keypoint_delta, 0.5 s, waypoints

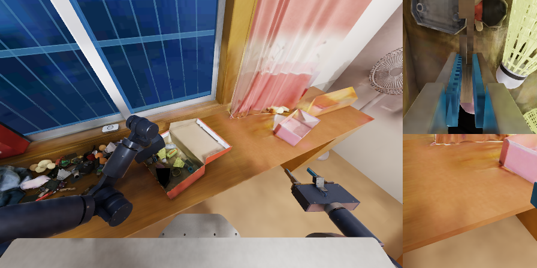R 423 524 229, -1 38 93, 100 -3 2, 91. L -262 668 359, 0 100 0, 73 0 68, 8. Base. Camera 716, 1 77 64, 100 -1 0

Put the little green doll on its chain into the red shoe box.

R500500500 L501494502526500523476500477 B500500500
